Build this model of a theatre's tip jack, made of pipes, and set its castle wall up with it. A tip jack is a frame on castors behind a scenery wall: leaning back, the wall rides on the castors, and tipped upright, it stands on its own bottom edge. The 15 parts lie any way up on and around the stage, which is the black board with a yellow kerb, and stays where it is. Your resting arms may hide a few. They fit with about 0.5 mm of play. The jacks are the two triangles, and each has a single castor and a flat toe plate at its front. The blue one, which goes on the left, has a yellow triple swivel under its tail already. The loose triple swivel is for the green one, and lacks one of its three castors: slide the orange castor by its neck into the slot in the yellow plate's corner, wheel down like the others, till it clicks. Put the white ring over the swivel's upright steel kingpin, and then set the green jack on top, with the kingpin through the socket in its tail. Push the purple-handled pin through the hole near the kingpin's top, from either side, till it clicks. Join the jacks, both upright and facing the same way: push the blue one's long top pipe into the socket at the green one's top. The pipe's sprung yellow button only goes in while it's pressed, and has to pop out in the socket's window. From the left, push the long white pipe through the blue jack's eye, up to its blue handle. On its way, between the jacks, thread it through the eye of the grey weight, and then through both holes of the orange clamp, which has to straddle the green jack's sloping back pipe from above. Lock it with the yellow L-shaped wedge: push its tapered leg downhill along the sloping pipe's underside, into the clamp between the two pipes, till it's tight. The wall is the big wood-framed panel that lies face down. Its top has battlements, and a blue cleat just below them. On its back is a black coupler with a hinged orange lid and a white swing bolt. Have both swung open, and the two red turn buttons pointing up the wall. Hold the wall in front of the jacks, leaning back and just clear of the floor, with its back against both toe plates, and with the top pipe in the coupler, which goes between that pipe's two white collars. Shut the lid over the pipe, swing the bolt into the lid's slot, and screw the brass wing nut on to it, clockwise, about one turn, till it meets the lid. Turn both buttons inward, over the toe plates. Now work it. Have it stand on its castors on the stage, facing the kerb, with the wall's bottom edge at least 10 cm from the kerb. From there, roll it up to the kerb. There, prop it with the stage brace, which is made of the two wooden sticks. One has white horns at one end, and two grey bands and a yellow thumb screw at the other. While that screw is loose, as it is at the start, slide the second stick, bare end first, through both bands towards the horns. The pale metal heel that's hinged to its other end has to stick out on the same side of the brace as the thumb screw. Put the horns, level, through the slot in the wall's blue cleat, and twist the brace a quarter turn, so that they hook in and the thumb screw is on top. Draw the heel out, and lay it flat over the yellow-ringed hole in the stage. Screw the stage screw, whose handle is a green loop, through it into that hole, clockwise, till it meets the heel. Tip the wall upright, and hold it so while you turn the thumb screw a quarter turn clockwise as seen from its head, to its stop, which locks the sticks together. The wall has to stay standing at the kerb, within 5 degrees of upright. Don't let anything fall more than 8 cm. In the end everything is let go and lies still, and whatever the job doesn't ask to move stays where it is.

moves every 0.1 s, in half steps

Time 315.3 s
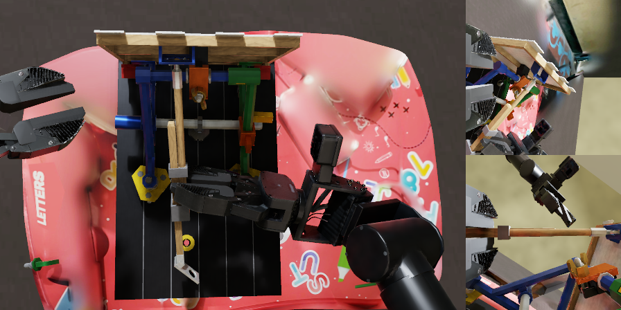C580 R490676268402486514496583556012e580634196 L461650290581542541545500411021e375589193

R502508492
R502508494
R500508496
R500506496
R500506496
R500506496
R500506496
R500506496
R502506496
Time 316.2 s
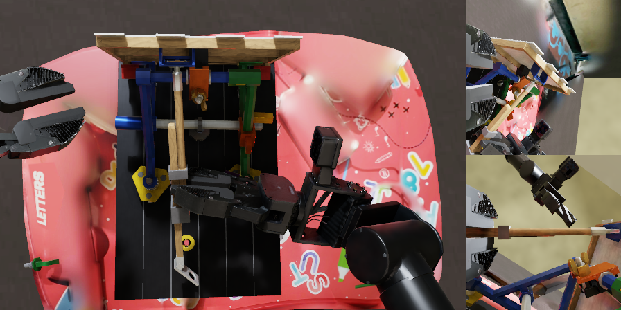C580 R490676267402486515496583556012e580634195 L461650290581542541545500411021e375589193

R502506498
hold
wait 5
R500502498
R500502494
